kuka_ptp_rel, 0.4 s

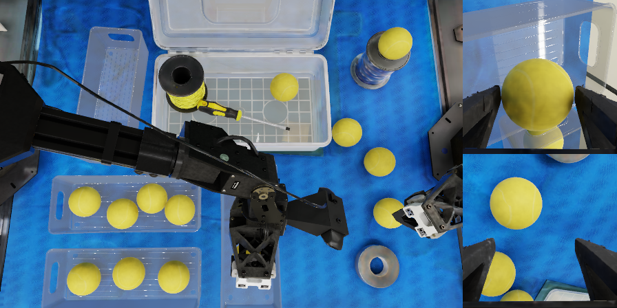R joints 31 -35 61 0 45 -88, -104 -283 109, -16 28 -95, -45 83 32, 61. L joints -9 33 -13 -33 69 5, -183 -22 92, -51 1 -86, -86 3 51, 53. Camera -137 10 678, 20 0 -98, 1 -100 0

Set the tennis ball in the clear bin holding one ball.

R: PTP_REL {A1 0.28, A2 0.25, A3 -0.04, A4 0.08, A5 -0.25, A6 -0.16}
R: GRIP(62.4)
L: PTP_REL {A1 -0.25, A2 0.51, A3 -0.68, A4 0.06, A5 0.51, A6 -0.62}
L: GRIP(47.0)
